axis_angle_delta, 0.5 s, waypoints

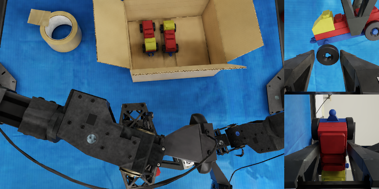R -172 -21 136, -29 96 -2, 0 2 100, 31. L -138 13 195, 2 0 -100, -100 -9 -2, 27. Camera -135 11 681, 21 -2 -98, 1 -100 2

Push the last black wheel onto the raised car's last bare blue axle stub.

right rotation: -0.59 0.80 -0.09 0.1; gripper: 2.0
left position: 0.6 -0.3 -1.5; rotation: 1.00 0.00 -0.02 0.5; gripper: 1.6
